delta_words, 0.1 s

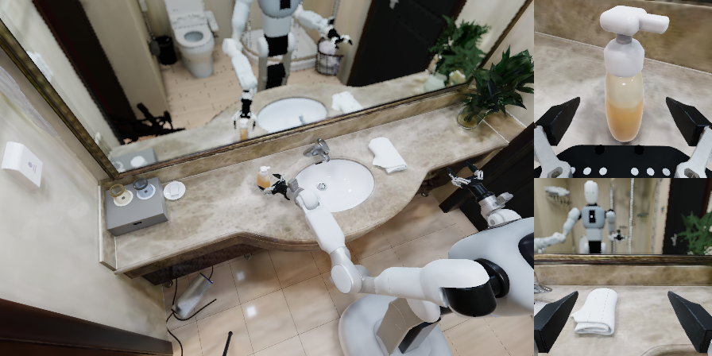R 865 971 737, -31 -2 95, 95 -1 31, 103. L 3 1152 764, -63 41 66, 72 0 69, 103. Camera 1217, 1 83 56, 100 -1 0

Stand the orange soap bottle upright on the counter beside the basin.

L left 5 down 6 away 8 tipaway 0
